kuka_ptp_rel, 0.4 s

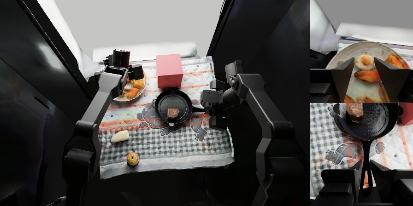R joints -5 124 96 -59 -22 -83, 427 -225 34, 7 36 -93, 98 -20 0, 17. L joints -16 149 129 -31 -16 -19, 630 114 35, 66 9 -75, 14 -99 0, 47. Camera 150 -5 765, 41 -2 -91, -8 -100 -1

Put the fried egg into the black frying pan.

R: GRIP(0.0)
L: PTP_REL {A1 -0.21, A2 -2.32, A3 -0.53, A4 -1.74, A5 -0.12, A6 -0.17}
L: GRIP(45.4)
